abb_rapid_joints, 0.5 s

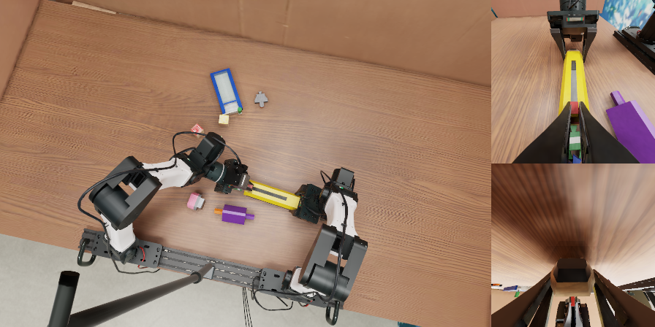R joints -10 97 43 -42 -31 84, 241 -209 24, 5 50 -86, -99 11 0, 50. L joints -31 111 46 10 52 48, 257 -60 51, -10 -86 -50, -99 11 0, 10. Camera 55 -100 1172, 23 5 -97, 21 -98 0
T_ROB_R: MoveAbsJ [-10.3,97.0,43.0,-41.9,-30.7,84.4], vmax, fine, tool0;
T_ROB_R: g_MoveTo 49.9;
T_ROB_L: MoveAbsJ [-30.9,110.9,46.5,10.0,51.7,47.8], vmax, fine, tool0;
T_ROB_L: g_MoveTo 9.8;

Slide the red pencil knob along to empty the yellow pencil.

T_ROB_R: MoveAbsJ [-10.3,97.0,43.0,-42.1,-30.3,84.3], vmax, fine, tool0;
T_ROB_R: g_MoveTo 42.9;
T_ROB_L: MoveAbsJ [-40.1,115.0,51.4,17.1,45.2,37.0], vmax, fine, tool0;
T_ROB_L: g_MoveTo 4.2;
